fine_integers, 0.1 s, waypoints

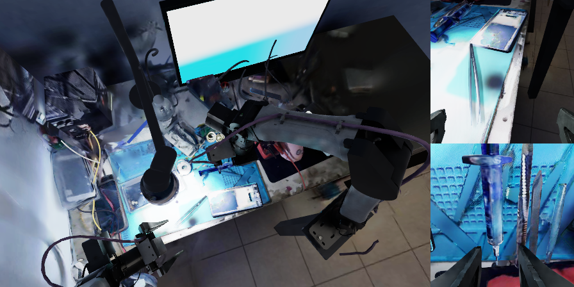R 326 -186 63, 0 1 -100, 93 -36 0, 28. L 256 113 43, -8 -92 -39, -100 9 0, 88. Camera 183 14 762, 29 -22 -93, -61 -80 0
32566,-18562,6308,-25826,-17749,-54,2845,25605,11286,4312,14099,-15529,9442,8849

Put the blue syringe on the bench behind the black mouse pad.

31968,-18358,4708,-25853,-17822,314,2764,25551,11225,4370,14161,-15451,9419,8960
